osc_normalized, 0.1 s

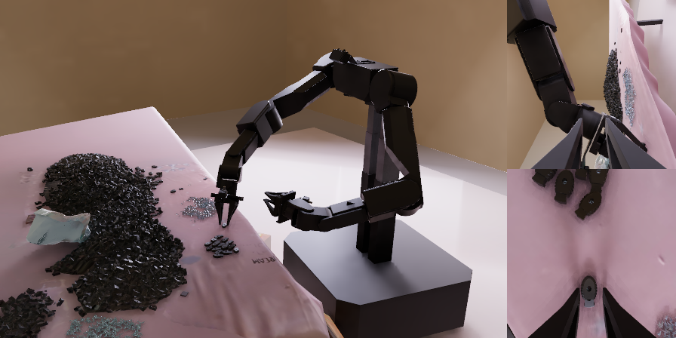R 573 132 14, 25 32 -91, 87 -49 6, 23. L 427 151 89, 41 -90 11, 9 -8 -99, 23. Camera 1043 1681 791, -33 -88 -34, -94 35 0

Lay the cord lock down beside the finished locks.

[0.000, 0.000, 0.000, 0.000, 0.000, 0.000, 0.40, 0.000, 0.000, 0.000, 0.000, 0.000, 0.000, 0.52]
